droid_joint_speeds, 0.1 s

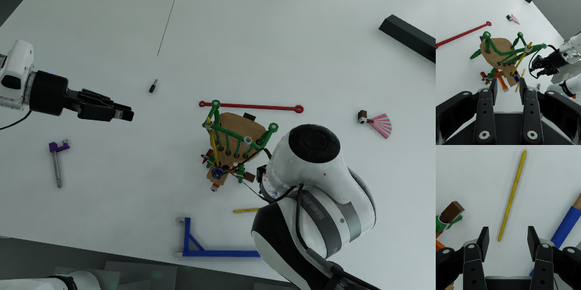R joints 10 -19 33 -146 12 131 96, 311 -109 122, 1 -1 -100, -87 -49 -1, 50. L joints 7 -36 -5 -147 -62 106 64, 403 243 326, 19 -81 -56, -65 -53 54, 35. Camera 140 8 756, 45 5 -89, 14 -99 1

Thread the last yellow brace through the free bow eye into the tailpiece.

[-0.08, 0.34, 0.33, 0.10, -0.17, 0.24, 0.83, 0.43, 0.16, 0.00, -0.09, 0.19, 0.41, -0.11, -0.47, 0.55]
